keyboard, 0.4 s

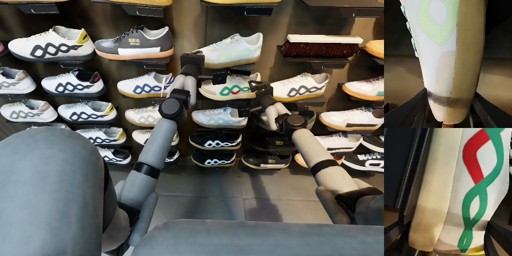R 238 451 627, -33 11 94, -27 -96 2, 73. L 25 307 604, 30 -1 95, 3 100 1, 41. Base. Camera 641, 0 73 68, 100 0 0

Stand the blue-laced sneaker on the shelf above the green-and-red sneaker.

R> x14 L> d1 r4 i1 x13
